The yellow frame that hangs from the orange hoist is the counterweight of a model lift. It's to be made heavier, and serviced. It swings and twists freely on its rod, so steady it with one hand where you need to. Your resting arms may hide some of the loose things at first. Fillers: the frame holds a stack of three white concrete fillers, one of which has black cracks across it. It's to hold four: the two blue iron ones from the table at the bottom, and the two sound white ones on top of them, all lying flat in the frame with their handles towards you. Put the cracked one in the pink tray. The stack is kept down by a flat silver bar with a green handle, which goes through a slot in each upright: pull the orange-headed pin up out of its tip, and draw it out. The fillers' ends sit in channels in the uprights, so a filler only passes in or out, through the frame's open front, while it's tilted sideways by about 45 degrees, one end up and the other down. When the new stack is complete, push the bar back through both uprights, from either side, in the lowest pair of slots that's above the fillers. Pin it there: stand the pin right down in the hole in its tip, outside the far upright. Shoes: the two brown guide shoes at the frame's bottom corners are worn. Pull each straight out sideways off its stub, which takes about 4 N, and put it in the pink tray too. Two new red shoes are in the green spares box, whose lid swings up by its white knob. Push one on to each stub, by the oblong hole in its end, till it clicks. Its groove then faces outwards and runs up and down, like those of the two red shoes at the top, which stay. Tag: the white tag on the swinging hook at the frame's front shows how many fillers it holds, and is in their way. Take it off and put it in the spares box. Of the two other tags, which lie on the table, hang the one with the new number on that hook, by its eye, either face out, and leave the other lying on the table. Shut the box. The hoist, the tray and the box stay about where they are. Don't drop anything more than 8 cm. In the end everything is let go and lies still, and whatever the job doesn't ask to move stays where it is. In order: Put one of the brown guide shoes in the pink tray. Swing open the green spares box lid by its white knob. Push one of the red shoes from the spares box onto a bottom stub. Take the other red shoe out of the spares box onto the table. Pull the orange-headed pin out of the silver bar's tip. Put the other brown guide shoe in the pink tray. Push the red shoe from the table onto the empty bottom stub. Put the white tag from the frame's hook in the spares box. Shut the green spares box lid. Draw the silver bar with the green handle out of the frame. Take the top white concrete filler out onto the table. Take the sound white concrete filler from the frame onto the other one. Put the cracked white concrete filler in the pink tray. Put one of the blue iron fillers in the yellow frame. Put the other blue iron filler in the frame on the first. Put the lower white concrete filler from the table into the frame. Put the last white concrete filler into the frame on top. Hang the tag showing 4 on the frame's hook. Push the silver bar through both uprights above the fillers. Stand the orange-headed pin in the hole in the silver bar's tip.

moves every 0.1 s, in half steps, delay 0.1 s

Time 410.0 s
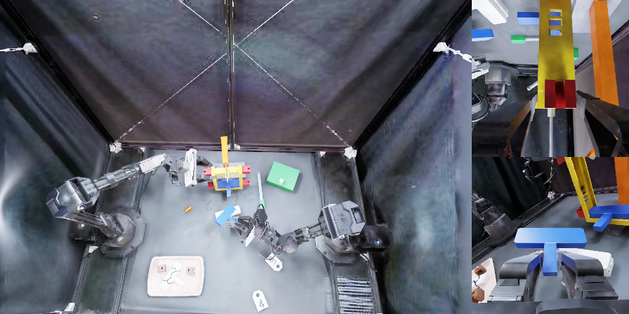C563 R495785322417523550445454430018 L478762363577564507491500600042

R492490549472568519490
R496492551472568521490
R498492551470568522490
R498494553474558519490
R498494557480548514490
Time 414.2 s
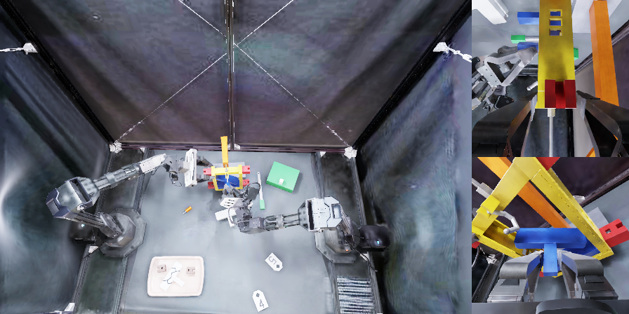C563 R491782358467532589424435495018 L478762363577564507491500600042

R499504490501500490490
R499504490501500490490
R497502490501498488490
R495504489499498488490
R494504487499498490490
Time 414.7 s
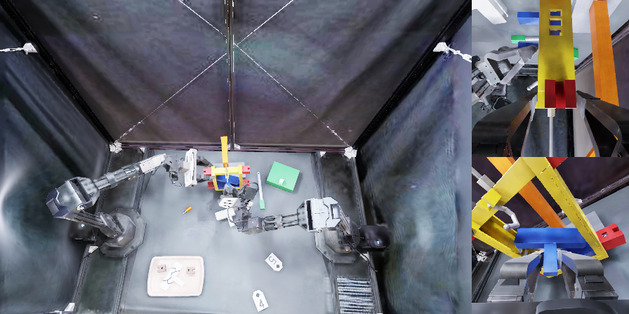C563 R492783358470534589419442495018 L478762363577564507491500600042

R492504487501498490490
R492504485501496490490
R492506485501496488490
R492506487500496486490
R490504487501496490490
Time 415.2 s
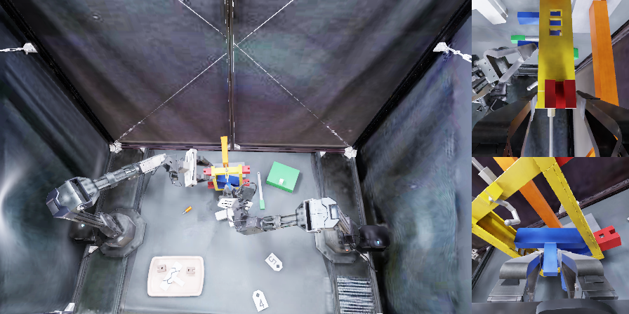C563 R492783358474536590414449496018 L478762364577564507491500600042

R490502487500496496490
R490500487
R491500489
R491500489
R491500489
R491500489
R491500489
R491500489
R491498489
R493500489500496496490
R493502489501496492490
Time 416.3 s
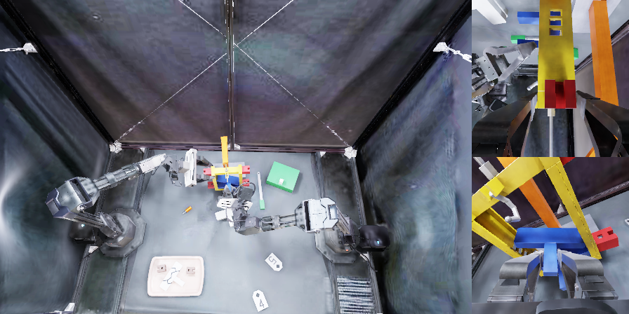C563 R492784358476537590412452496018 L478762364577564507491500600042

R493504489501496488490
R493504489501496488490
R493504489501496488490
R491504489501496490490
R495504493501498490490
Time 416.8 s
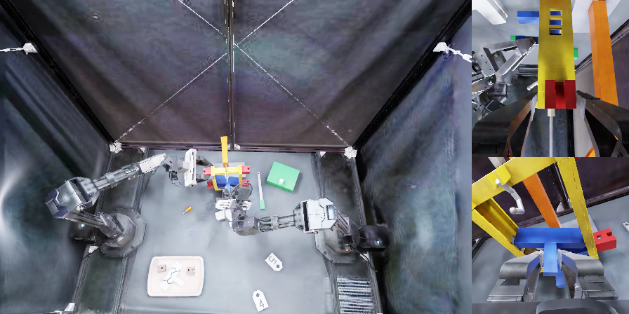C563 R491785357477539589408461494018 L478762364576564507491500600042

R500504496501500490490
R501504494501500490490
R503504494501502490490
R501504494499502490490
R501504494499502488490
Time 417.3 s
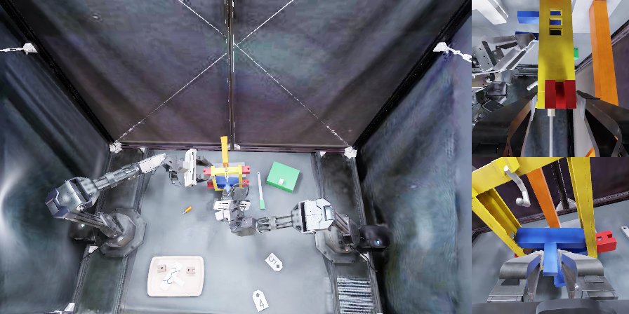C563 R490787357481540590405469493018 L478762364576564507491500600042

R501504494501500490490
R499504494501500490490
R499504492501500490490
R499504494501502490490
R499504494501500490490
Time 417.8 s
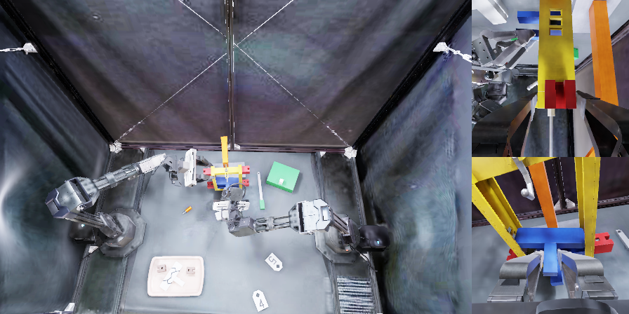C563 R491788357485541590402479493018 L478762364576564507491500600042

R499506492499500490490
R499506492499500490490
R499504492501500492490
R499506492501500492490
R497504494501500490490
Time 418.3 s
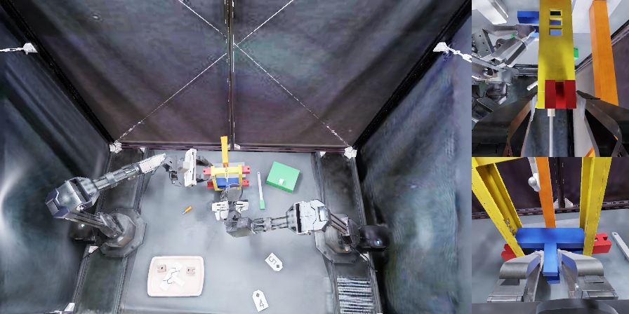C563 R491790357488542590401487493018 L478762364576564507491500600042

R499506492501500490490
R499504492501500490490
R497504492499500492490
R499504494499502492490
R499506492499502492490
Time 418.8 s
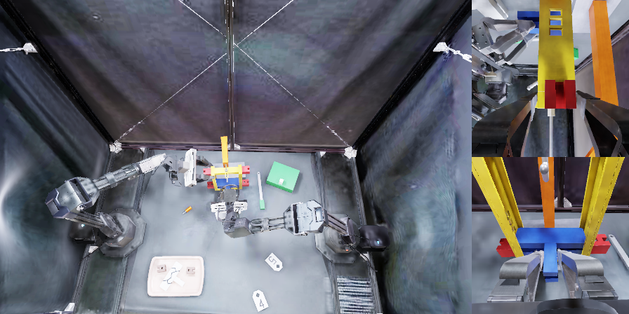C563 R491792357492542590400496493018 L478762364576564507491500600042

R499508494501500494490
R502508498
R506504501500500498490
R506502503
R504500502
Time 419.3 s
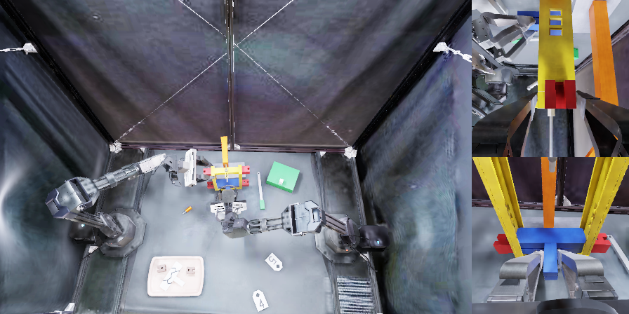C563 R491793357494542591400501493018 L478762364577564507491500600042

R506500501
R506500501
R506500501
R506500501
R506500501
R506500501
R506500501
R506500501
R506500501
R506500501
R504502502
hold
